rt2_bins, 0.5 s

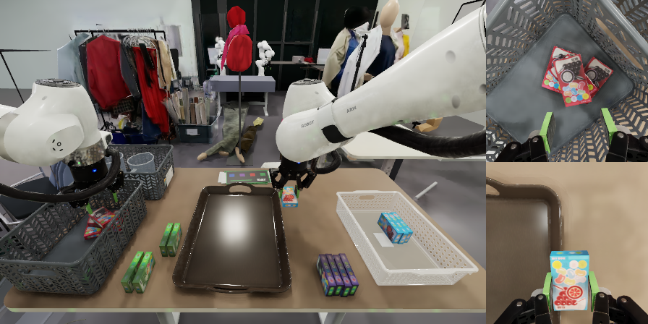R 524 -142 99, 8 1 -100, 1 -100 -1, 45. L 452 407 112, 11 14 -99, 76 -65 -1, 58. Camera -17 0 532, 86 0 -51, 1 -100 0

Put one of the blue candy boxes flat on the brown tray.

0 143 182 117 129 130 126 123 128 128 128 128 128 128 81
